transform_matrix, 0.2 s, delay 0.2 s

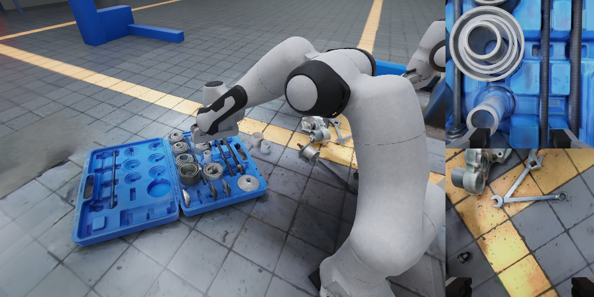R 329 -306 312, -1 1 -100, -1 -100 -1, 78. L 638 413 125, 0 0 -100, -17 -99 0, 47. Camera -43 746 759, 66 -36 -66, -48 -88 0
right matrix: 1.000 -0.009 -0.008 0.329 -0.009 -1.000 0.010 -0.306 -0.008 -0.010 -1.000 0.312; gripper: 0.078
left matrix: 0.985 -0.171 -0.003 0.638 -0.171 -0.985 0.004 0.413 -0.004 -0.003 -1.000 0.125; gripper: 0.047

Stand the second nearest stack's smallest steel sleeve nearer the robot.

left matrix: 0.984 -0.176 -0.003 0.642 -0.176 -0.984 0.001 0.437 -0.003 -0.001 -1.000 0.125; gripper: 0.050
